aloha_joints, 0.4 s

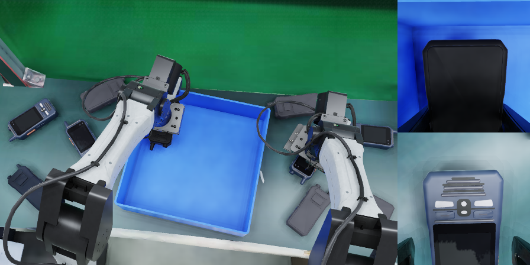R joints -8 107 71 -44 5 22, 366 -276 32, 16 -11 -98, -52 -86 1, 80. L joints -17 118 92 -51 -1 -8, 426 80 54, 22 -4 -98, -17 -99 1, 54. Camera 99 -20 949, 32 2 -95, 5 -100 0
[-0.300, 2.068, 1.609, -0.892, -0.022, -0.136, 0.55, -0.139, 1.860, 1.235, -0.769, 0.082, 0.393, 0.81]

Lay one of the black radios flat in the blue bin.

[-0.288, 2.137, 1.668, -0.879, -0.023, -0.131, 0.38, -0.139, 1.871, 1.211, -0.732, 0.080, 0.394, 0.81]
